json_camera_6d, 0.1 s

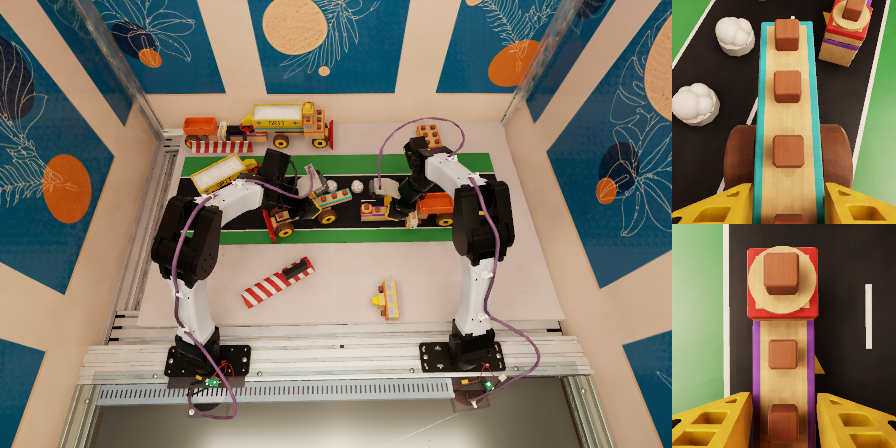R 150 -43 1063, -45 46 77, -1 -86 51, 31. L -58 -57 1039, 66 15 73, 34 81 -47, 31. Camera 943, 0 -50 -87
{"right": {"position": [0.150, -0.043, 1.063], "rotation": [-0.893, -0.219, -0.393, -0.011, -0.862, 0.506], "gripper": 0.031}, "left": {"position": [-0.058, -0.057, 1.039], "rotation": [0.667, -0.563, -0.487, 0.341, 0.813, -0.472], "gripper": 0.031}}

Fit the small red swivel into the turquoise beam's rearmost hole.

{"right": {"position": [0.149, -0.047, 1.054], "rotation": [-0.869, -0.239, -0.434, -0.020, -0.858, 0.513], "gripper": 0.000}, "left": {"position": [-0.058, -0.057, 1.039], "rotation": [0.667, -0.563, -0.487, 0.340, 0.813, -0.473], "gripper": 0.000}}
